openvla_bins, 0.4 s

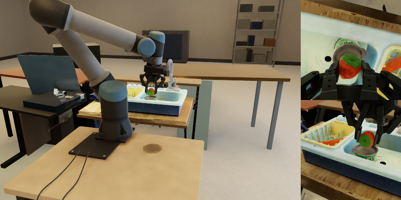R 3 -49 1271, -10 88 46, -99 -11 -1, 34. Camera 456, 0 -95 -32

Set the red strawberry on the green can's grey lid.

128 130 129 128 128 128 0
